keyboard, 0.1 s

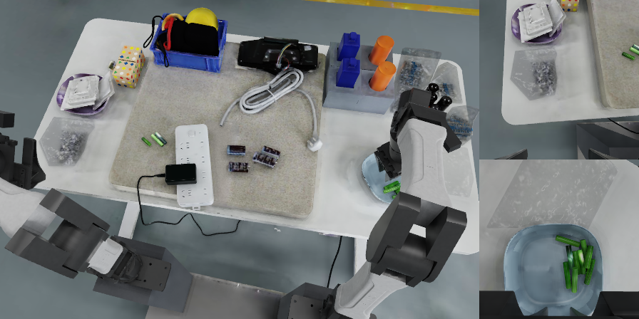R 356 809 336, 35 94 2, 30 -9 -95, 26. L -456 700 290, 14 83 55, 97 -1 -23, 73. Camera 873, 0 91 42, 100 0 0

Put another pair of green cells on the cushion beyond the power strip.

R> d3 f3 s1 x1
